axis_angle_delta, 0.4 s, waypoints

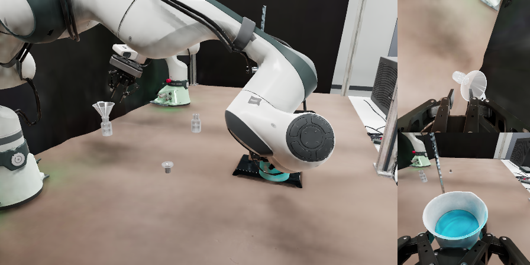R 666 -243 107, -18 83 -53, 98 21 -1, 84. L -12 -38 172, -45 -20 -87, -80 -34 49, 34. Camera 712 -914 430, -35 87 -36, 93 37 0

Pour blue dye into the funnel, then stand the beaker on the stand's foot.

right position: 1.0 10.7 -1.0; rotation: 0.46 -0.34 -0.82 3.7; gripper: 4.4
left position: 0.0 -0.1 -0.3; rotation: 0.22 -0.94 -0.27 0.4; gripper: 3.4
